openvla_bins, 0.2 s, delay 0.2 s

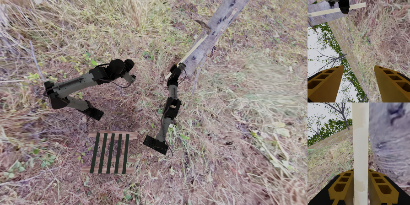R 215 -337 1040, 29 -82 49, 81 48 33, 21. L -166 -245 786, 42 -50 76, -62 45 64, 66. Camera 1100, 14 -27 -95

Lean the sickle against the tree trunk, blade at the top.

128 128 128 128 128 128 0 128 128 127 128 129 128 180
